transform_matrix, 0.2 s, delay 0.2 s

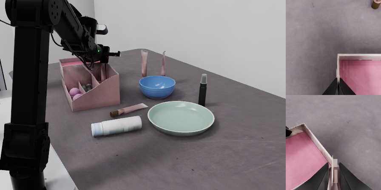R 380 105 131, 64 61 -46, 69 -73 0, 12. L 383 223 111, 63 -13 -77, -21 -98 0, 2. Camera -55 -793 415, 52 75 -40, 82 -57 0
right matrix: 0.334 0.688 0.644 0.380 0.312 -0.726 0.613 0.105 0.889 -0.004 -0.457 0.131; gripper: 0.012
left matrix: 0.752 -0.209 0.626 0.383 -0.160 -0.978 -0.134 0.223 0.640 0.000 -0.768 0.111; gripper: 0.002

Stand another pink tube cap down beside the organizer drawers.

right matrix: 0.337 0.689 0.642 0.365 0.318 -0.725 0.611 0.090 0.887 -0.002 -0.463 0.139
left matrix: 0.751 -0.209 0.626 0.383 -0.161 -0.978 -0.134 0.223 0.640 0.000 -0.768 0.111; gripper: 0.000
